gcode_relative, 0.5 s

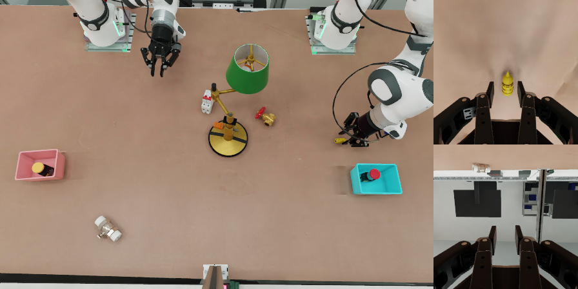R 328 -215 213, 99 -6 -12, 6 100 0, 29. L 494 498 29, 4 -26 -96, 99 14 0, 40. Camera 889 6 1027, -34 -1 -94, -1 100 0

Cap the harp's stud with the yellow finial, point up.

T1 G91 G1 X0.0 Y0.0 Z0.0 A0.0 B0.0 C0.0 S29.2
T2 G91 G1 X-0.3 Y-1.6 Z-6.0 A0.0 B0.0 C0.0 S40.8
